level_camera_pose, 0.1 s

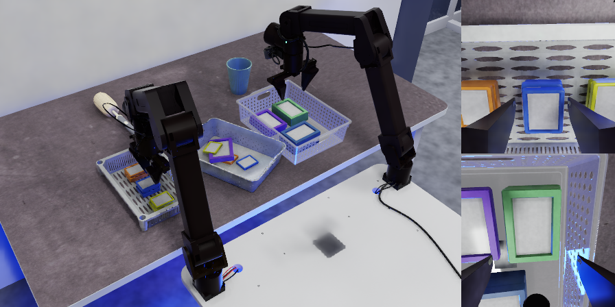R 191 851 1322, 7 100 3, 84 -8 54, 80. L -210 908 1007, 0 100 0, 57 0 -82, 50. Camera 955, 0 64 77, 100 0 0
R548713580507600503584492554080 L448727502500600500557500418050

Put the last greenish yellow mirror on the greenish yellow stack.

L452721505502600500569499428051
